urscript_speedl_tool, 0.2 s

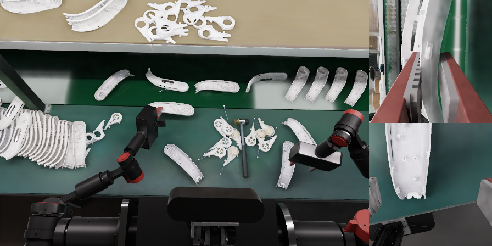R 445 1075 277, 1 100 0, 96 -1 -28, 66. L -85 1108 509, 33 47 82, 0 87 -50, 10. Camera 1202, 1 92 38, 100 -1 0

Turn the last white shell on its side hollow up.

speedl(in_tool([0.000, 0.000, 0.000, 0.00, 0.00, 0.00]), a=5) # right
rq_move(17) # right
speedl(in_tool([-0.003, 0.061, 0.032, 0.00, 0.00, 0.00]), a=5) # left
rq_move(255) # left
